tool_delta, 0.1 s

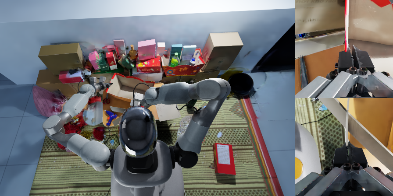R -109 1068 440, -42 91 5, 12 0 99, 2. L -344 1192 765, 41 67 61, 91 -29 -29, 3. Camera 1599, -2 89 46, 100 2 0

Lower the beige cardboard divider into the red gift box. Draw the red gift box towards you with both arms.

R507529503495500510498 L500500500500500500497
